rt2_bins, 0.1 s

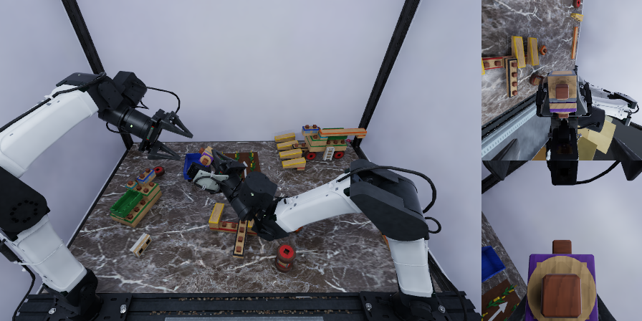R 290 87 276, 81 53 25, 9 -54 84, 31. L 274 158 325, -7 -84 -54, 9 -54 84, 75. Camera -179 3 660, 76 1 -65, 0 -100 -1

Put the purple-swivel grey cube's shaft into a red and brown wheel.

0 128 128 128 128 128 128 255 128 125 126 128 128 128 52
